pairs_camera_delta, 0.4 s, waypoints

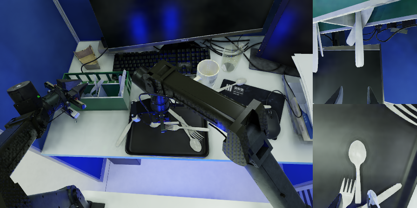R 17 47 726, 4 49 87, -8 -87 49, 24. L -256 -72 693, 51 -55 66, -84 -46 28, 26. Camera 723, -9 -49 -87

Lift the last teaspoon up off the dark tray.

R: position x=-7 y=+0 z=+6 rotation rx=-0.5 ry=+1.1 rz=-4.6 grip=-1 | L: position x=+0 y=+0 z=+0 rotation rx=+0.0 ry=+0.0 rz=+0.0 grip=+1
